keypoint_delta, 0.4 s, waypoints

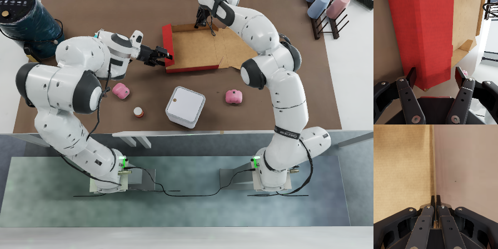R 53 1094 871, -37 92 -8, -6 6 100, 4. L -98 1061 635, 81 58 4, 58 -81 2, 70. Camera 1131, 0 96 27, 100 0 0

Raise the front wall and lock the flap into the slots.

R500500500499500504500500495 L503493489490521509491502504
